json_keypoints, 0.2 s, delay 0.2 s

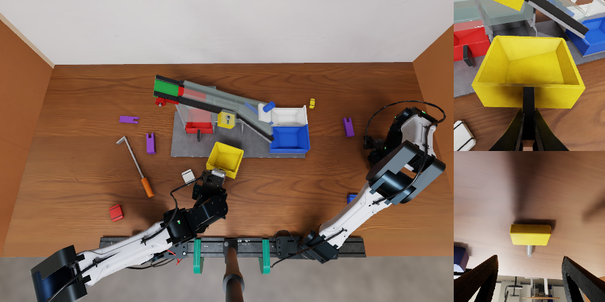R 257 -544 46, -48 -13 -87, 24 -97 1, 58. L 215 46 130, 80 -27 -53, -33 -94 -1, 10. Camera 49 9 891, 32 1 -95, 0 -100 -1
{"right": {"points": [314.2, -529.2, 150.4, 247.7, -506.4, 45.6, 266.6, -582.1, 46.2]}, "left": {"points": [119.0, 78.8, 193.6, 210.1, 31.9, 129.4, 219.9, 60.1, 129.7]}}

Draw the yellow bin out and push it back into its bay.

{"right": {"points": [314.1, -529.3, 150.4, 247.5, -505.9, 45.6, 266.7, -582.8, 46.3]}, "left": {"points": [143.6, 36.8, 142.7, 252.5, 19.9, 94.3, 253.9, 39.8, 94.5]}}
